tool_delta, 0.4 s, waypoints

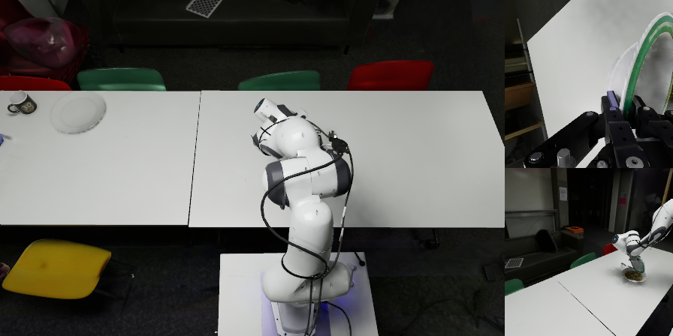R 286 1171 663, 77 59 -24, -56 81 18, 14. Camera 1364, 0 89 45, 100 0 0

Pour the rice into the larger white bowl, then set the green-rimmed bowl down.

R502492507493500500486
